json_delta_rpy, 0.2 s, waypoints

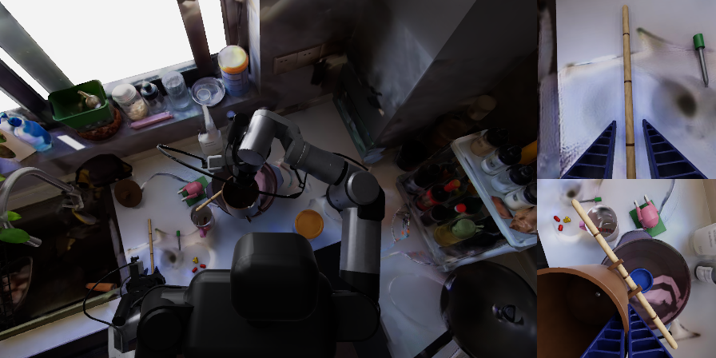R 381 74 300, -4 31 -95, 99 10 -1, 5. L 132 397 19, 66 13 -74, 19 -98 0, 32. Camera 31 -7 1263, 34 -1 -94, 0 -100 2

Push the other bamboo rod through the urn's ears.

{"right": {"position": {"x": 0.0, "y": -0.3, "z": 0.0}, "grip": 0.00}, "left": {"position": {"x": 0.0, "y": -1.1, "z": -6.6}, "rotation": {"roll": 0.0, "pitch": 0.0, "yaw": -0.1}, "grip": 0.27}}
